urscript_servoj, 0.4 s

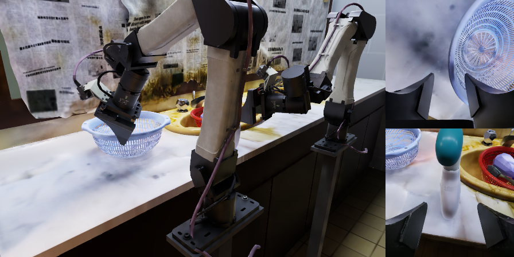R joints 83 88 33 29 74 23, 194 -23 132, 98 14 -12, 14 -99 4, 87. L joints 2 82 58 -35 -10 -46, 335 327 112, 49 20 -85, 70 -66 26, 53. Camera -296 663 367, 69 -65 -33, -69 -73 0
servoj([1.4527, 1.5367, 0.5806, 0.4997, 1.2880, 0.4032]) # right
rq_move(0) # right
servoj([0.0333, 1.4324, 1.0048, -0.6101, -0.1776, -0.7981]) # left
rq_move(99) # left

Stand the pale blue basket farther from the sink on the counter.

servoj([1.3065, 1.8164, 0.5362, 1.0608, 1.1313, 0.1962]) # right
servoj([0.0507, 1.5064, 0.9432, -0.4346, -0.1643, -0.7806]) # left
rq_move(101) # left
